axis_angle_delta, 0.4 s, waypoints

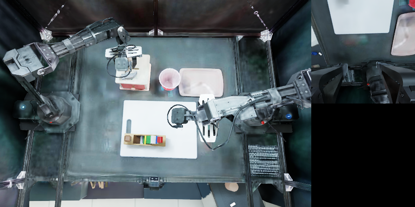R -76 -195 264, 0 -19 -98, 100 -5 1, 51. L 193 124 124, -34 -2 -94, 9 -100 -1, 39. Camera -176 -12 974, 23 1 -97, 1 -100 -1

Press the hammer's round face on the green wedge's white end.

right position: 0.0 0.0 0.1; rotation: 0.07 -0.80 0.60 0.1; gripper: 5.2
left position: 0.1 0.0 1.7; rotation: -0.74 -0.46 0.49 0.2; gripper: 4.0
